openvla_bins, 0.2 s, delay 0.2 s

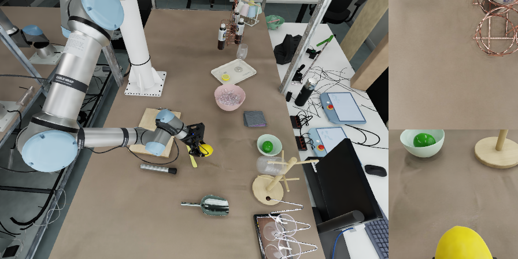R 49 108 1051, 58 54 61, -15 81 -57, 63. L 149 -1101 1773, -5 54 84, 5 84 -54, 88. Camera 1026, -1 -58 -82

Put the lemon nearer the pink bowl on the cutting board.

87 114 137 128 127 127 121 128 128 128 128 128 128 255
